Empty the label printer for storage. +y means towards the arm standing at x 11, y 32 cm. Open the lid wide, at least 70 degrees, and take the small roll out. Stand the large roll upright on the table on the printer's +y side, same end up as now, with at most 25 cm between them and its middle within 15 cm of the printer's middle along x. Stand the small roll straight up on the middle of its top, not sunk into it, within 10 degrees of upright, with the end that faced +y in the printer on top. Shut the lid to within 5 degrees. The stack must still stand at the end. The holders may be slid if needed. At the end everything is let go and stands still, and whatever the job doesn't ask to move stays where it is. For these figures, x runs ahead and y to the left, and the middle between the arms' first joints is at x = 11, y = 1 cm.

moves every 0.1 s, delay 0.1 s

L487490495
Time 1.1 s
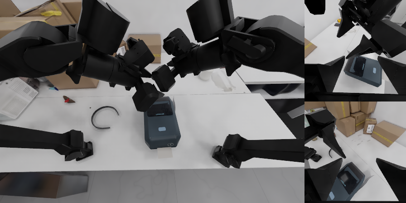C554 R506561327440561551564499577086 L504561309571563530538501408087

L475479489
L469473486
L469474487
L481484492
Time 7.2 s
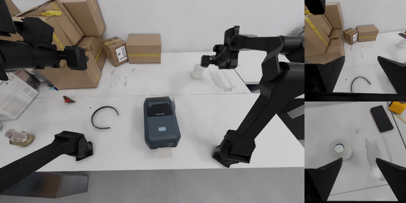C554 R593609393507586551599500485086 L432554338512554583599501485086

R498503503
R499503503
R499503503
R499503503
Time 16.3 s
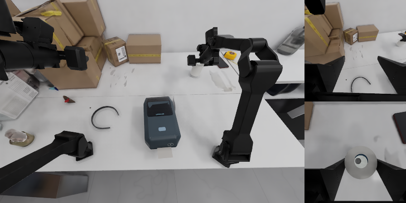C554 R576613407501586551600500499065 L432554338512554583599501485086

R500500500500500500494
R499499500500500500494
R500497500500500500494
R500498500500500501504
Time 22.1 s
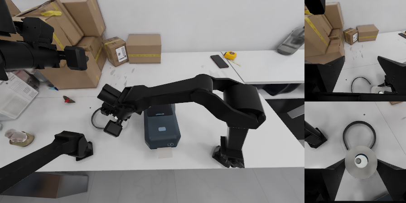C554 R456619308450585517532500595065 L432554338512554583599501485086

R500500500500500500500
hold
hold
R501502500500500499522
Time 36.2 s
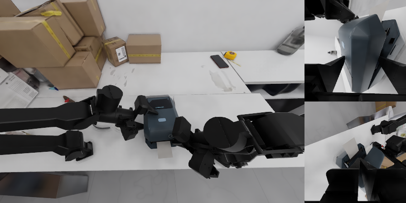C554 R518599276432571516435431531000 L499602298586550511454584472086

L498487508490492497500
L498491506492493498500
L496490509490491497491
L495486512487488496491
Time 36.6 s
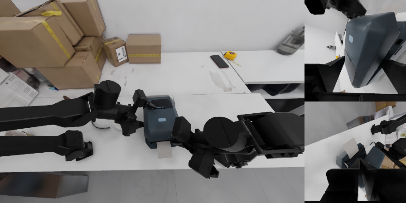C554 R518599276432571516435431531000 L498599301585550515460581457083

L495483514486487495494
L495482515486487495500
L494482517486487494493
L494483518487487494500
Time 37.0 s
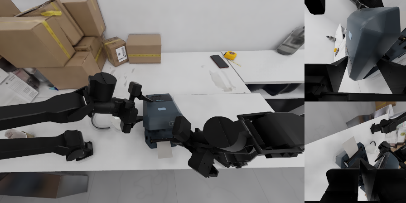C554 R518599277432571517435430531000 L496592307585549522477571433073

L494484519487487494492
L494484520488486494500
L495488518490488495493
L497492516492491496500
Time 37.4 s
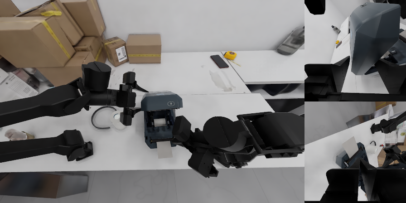C554 R518599277432571517435431531000 L494586314584546530496559420066

L497494514493492496500
L498494511494493497505
L499496512494493497500
L500497514494493496500
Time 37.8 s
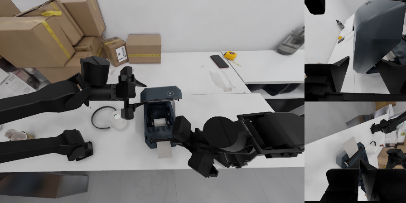C554 R518599277432571517435431531000 L494584319583546533505553415062

L501498515494493496500
L501497514495493497500
L501498514495493496500
L501500515494492496500
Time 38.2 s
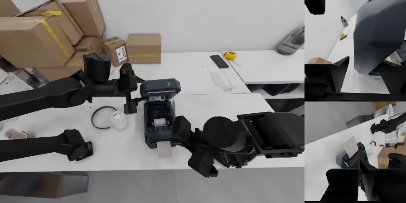C554 R518599277432571517435431531000 L494583325581544538517545412062

L501500516493492495500
L500500513494493496500
L501500513495493496506
L501502514494493496506
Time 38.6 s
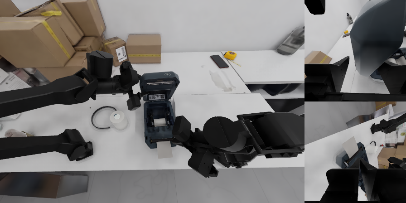C554 R518599277432571517435431531000 L495584330579543542527537411064

L502503515493493495500
L501501512495494496500
L501501511494494495500
L502502513493493494500
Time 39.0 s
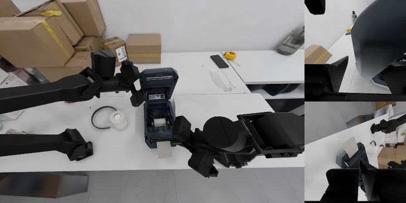C554 R518599277432571517435431531000 L495584335578543546537528412068

L502503515492492494500
L501502510495495496500
L501503510494495495508
L501504512493494494508
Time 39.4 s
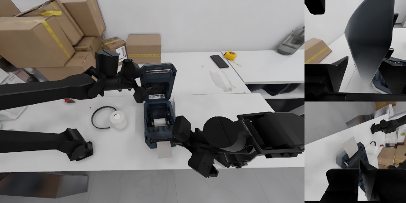C554 R518599277432571517435431531000 L496585340576541550547517414072

L502505514491493493500
L494494503495496496500
L487484492499499499505
L474472484500499500511
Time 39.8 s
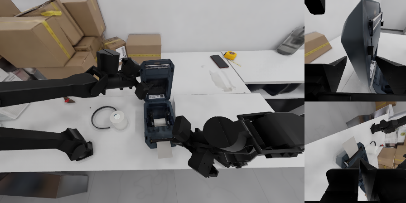C554 R518599277432571517435431531000 L495585343575541552554507416076

L466464480499498500509
L460460485498493499500
L458460493497488499500
L457459498496484499500
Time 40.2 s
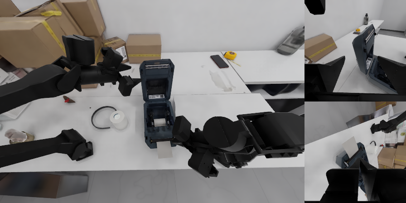C554 R518599277432571517435431531000 L479568337571542557561505421086

L456460499496482498500
L456460499496482498500
L456460499496481497500
L474476499498488498500
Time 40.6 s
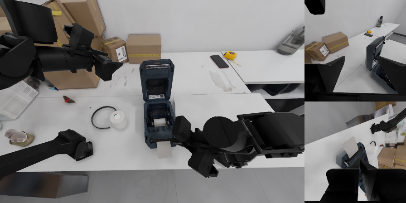C554 R518599277432571517435431531000 L464554337557543569577500436086

L491492500500496499500
hold
hold
hold
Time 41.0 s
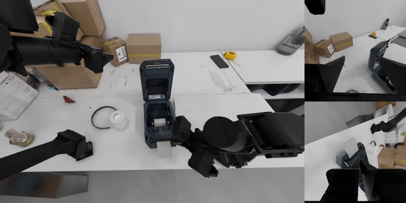C554 R518599277432571517435431531000 L459550337553543573582498442086

hold
hold
R500496502500500500515
R499491505500500500515
R499489506500500500522
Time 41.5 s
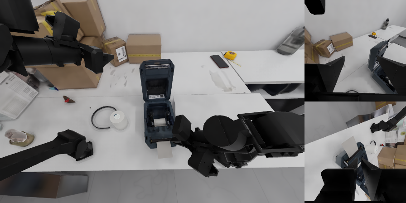C554 R518598277432571517435431532013 L460550337553543573582498442086

R499489507501500500514
R500489506500500500521
R500489506500499500513
R500493503500499500506
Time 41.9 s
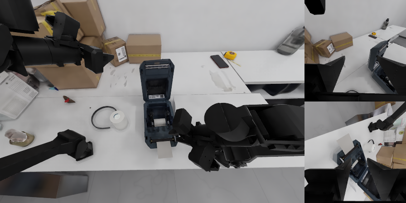C554 R518594280432571518435430532044 L460550337553543573582498442086

R499498501
hold
hold
hold
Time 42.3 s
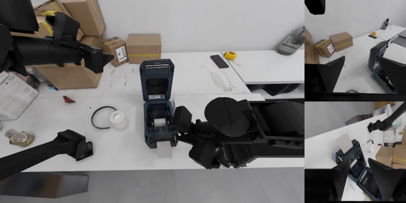C554 R518593281432571517435431531046 L460550337553543573582498442086

hold
R500500501500501499500
R499500502498503497500
R497498504495507495500
R495498508493511492500
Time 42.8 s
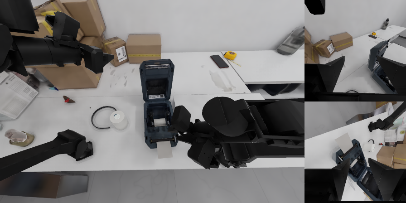C554 R518593281434573518434433534046 L460550337553543573582498442086

R494499510491514490500
R492499513489516488500
R490501515488518486500
R488503517488521485500
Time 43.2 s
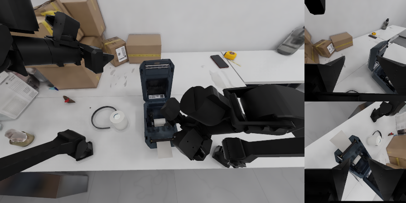C554 R515592286450585519434449555046 L460550337553543573582498442086

R488506518489523484500
R488508519489524484500
R488510521489524484500
R488512521490525484500
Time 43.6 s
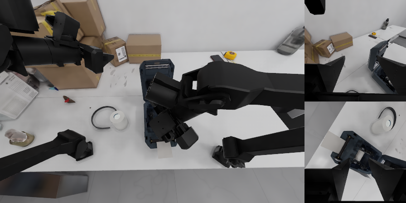C554 R510595293476596516448473581046 L460550337553543573582498442086

R489515521491524484500
R491516520493522485500
R493517519494521487500
R495516516495518488500
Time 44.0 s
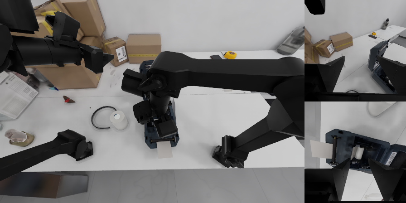C554 R506601301501600509473492596046 L460550337553543573582498442086

R496514513496515490500
R497510510497511493500
R499506506498506496500
R499502502500503498500
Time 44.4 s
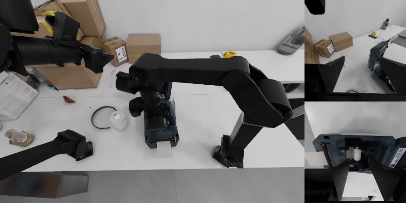C554 R504606306514599502491499600046 L460550337553543573582498442086

hold
hold
hold
hold
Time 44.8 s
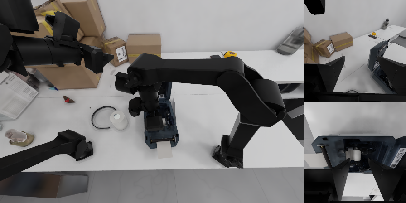C554 R504606306515599502492499600046 L460550337553543573582498442086

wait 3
R502506499
R504511499
R505514500
R505513500
R505514499
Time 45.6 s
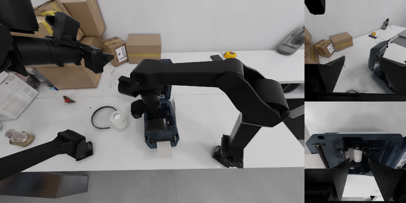C554 R506611305516599502493499600046 L460550337553543573582498442086

R505514499500499500500
R503509500
R503509501
R502512501
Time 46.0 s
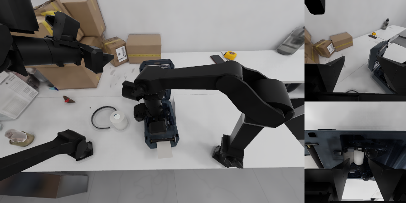C554 R508615305516599502492500600046 L460550337553543573582498442086

R502515500
R502515500
R502515501
R502514501
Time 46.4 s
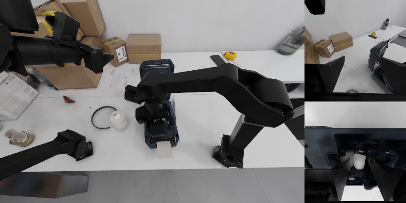C554 R509620305516599502492499600046 L460550337553543573582498442086

R502511500
R502505500499500500494
R500501500499500500494
R501500500500500500488
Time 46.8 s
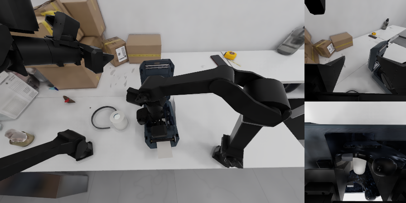C554 R509624305515599502492500600038 L460550337553543573582498442086

R500500500500500500488
R500500500500500500488
R500499500500500500488
R500500500500500500488
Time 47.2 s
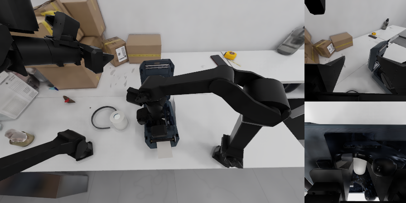C554 R509624305515599502492500600028 L460550337553543573582498442086

R500500500500500500488
R500500500500500500494
R500500500500500500494
R501495500500500500494
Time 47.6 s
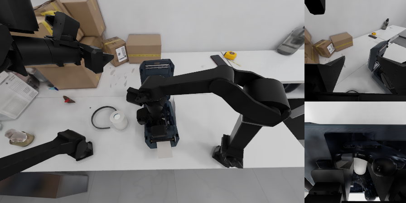C554 R509624305515599502492500600027 L460550337553543573582498442086

R500490500500500500504
R500474500
R501462499
R500456499501501502500
